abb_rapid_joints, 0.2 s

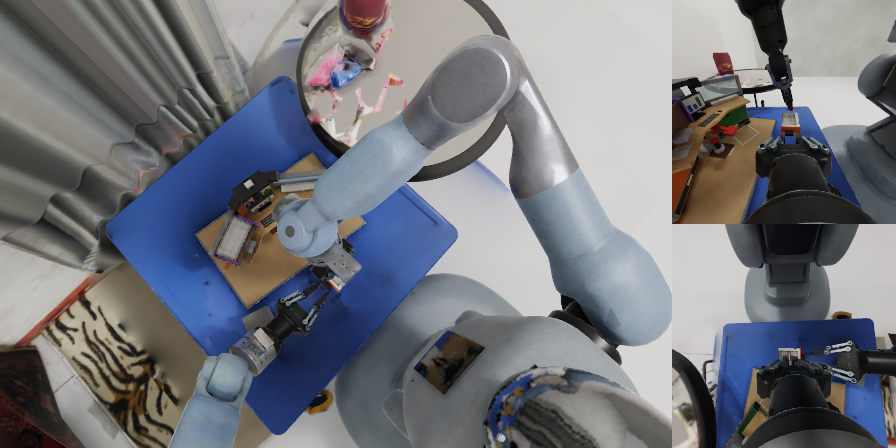R joints 46 77 -100 100 16 17 -55, 305 -13 167, -27 -1 -96, 3 100 -1, 7. L joints -16 -34 97 -98 -49 -21 26, 312 37 120, -5 -87 -49, -100 5 0, 21. Camera 267 52 1304, 10 -11 -99, -73 -69 0
T_ROB_R: MoveAbsJ [45.9,76.6,-99.6,100.4,16.3,16.8,-54.7], vmax, fine, tool0;
T_ROB_R: g_MoveTo 6.7;
T_ROB_L: MoveAbsJ [-15.5,-34.3,97.2,-98.3,-48.7,-21.2,25.6], vmax, fine, tool0;
T_ROB_L: g_MoveTo 21.4;

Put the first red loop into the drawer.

T_ROB_R: MoveAbsJ [43.7,75.5,-98.4,99.8,15.1,15.7,-55.2], vmax, fine, tool0;
T_ROB_R: g_MoveTo 0.0;
T_ROB_L: g_MoveTo 0.0;
